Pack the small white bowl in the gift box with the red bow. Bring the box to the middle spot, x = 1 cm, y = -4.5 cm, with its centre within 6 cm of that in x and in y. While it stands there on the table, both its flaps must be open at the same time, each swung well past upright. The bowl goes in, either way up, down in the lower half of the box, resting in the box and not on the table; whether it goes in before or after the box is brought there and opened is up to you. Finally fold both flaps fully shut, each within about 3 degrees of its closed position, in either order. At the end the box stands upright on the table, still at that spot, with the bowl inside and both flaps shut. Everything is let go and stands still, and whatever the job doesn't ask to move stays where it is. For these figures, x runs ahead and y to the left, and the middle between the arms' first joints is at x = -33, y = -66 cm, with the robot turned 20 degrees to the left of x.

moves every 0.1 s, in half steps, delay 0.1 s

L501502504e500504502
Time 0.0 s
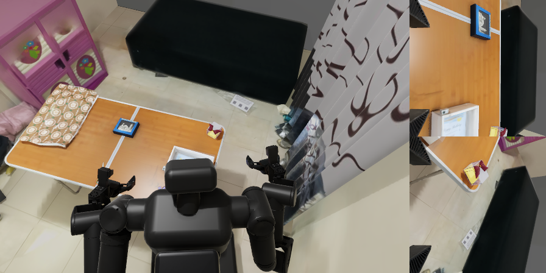C559 R571775395479557579597498526108e566764271 L407777366522557579596499474108e418742237

L505506515503498494500e500514510
L512514533507496487500e502528521
L523522549508494479500e503544535
L536524566509494473500e505556550
L553528582510494469500e504564562
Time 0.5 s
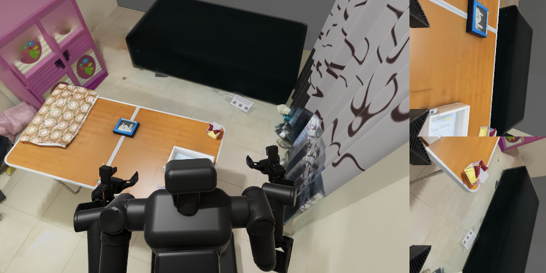C559 R571775395479557579597498526108e566764271 L410780374525551582597490477108e418748243

L573530596508496467500e505568576
L597528609507502465500e506572593
L619524619505506464500e508570607
L643518624505510466500e508562618
L666510620502516470500e508554626
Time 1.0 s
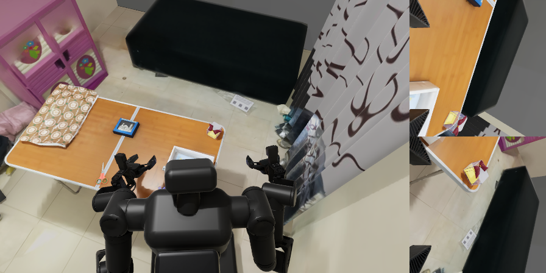C559 R571775395479557579597498526108e566764271 L433788400537537585590463477108e420764264

L686502614499522475500e510544636
L700496602497526485500e511532643
L703492587495528493500e510516645
L699496565496530501500e511502643
L684502550496530511500e509490640
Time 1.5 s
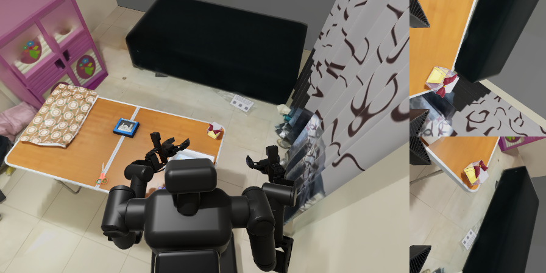C559 R571775395479557579597498526108e566764271 L480789425558533574577449462108e422772298

L664512536496528520500e508478636
L635522528499526528500e508466628
L603532524499522535500e508458618
L568536526501516539500e508452607
L537538530504512540500e506450595
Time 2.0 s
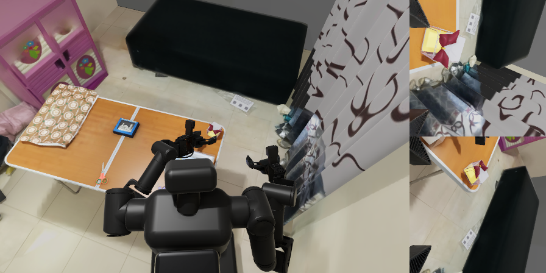C559 R571775395479557579597498526108e566764271 L515795433563549560578465448108e425765329

L512538535504508540500e504448582
L491536537505504538500e503450570
L478526539508502534500e501456555
L471520535507500528500e502464543
L474512528504500521500e500472531
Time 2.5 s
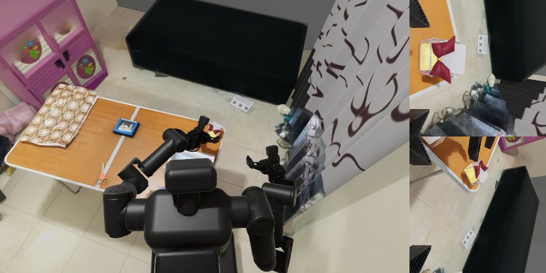C559 R571775395479557579597498526108e566764271 L515804442547565560582493443108e426754347

L482508517504500513500e500482518
L492504509e499494506
L498504502
hold
hold
